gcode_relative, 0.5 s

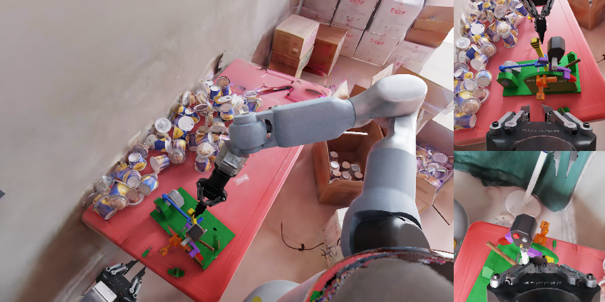R 393 -133 197, 16 62 -77, 94 15 32, 0. L 410 52 238, 23 -60 -77, -94 6 -32, 20. Camera 149 61 906, 34 -50 -80, -82 -57 0

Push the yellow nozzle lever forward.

T1 G91 G1 X61.3 Y-7.5 Z-10.1
T2 G91 G1 X0.0 Y0.0 Z0.0 A0.0 B0.0 C0.0 S20.4
